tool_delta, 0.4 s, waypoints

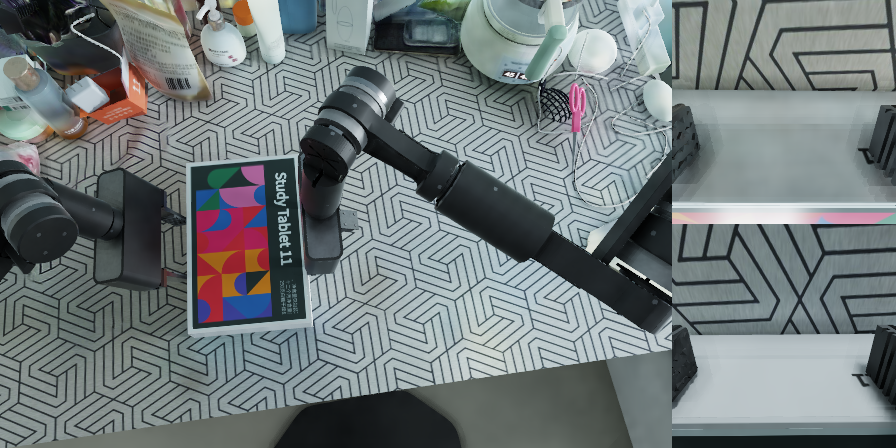R -31 783 234, -8 100 -2, 9 -1 -100, 80. L -230 783 217, 36 93 3, -10 0 100, 80. Camera 840, 0 95 31, 100 0 0

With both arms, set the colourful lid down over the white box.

R498498503501500499500 L500500505499500499500
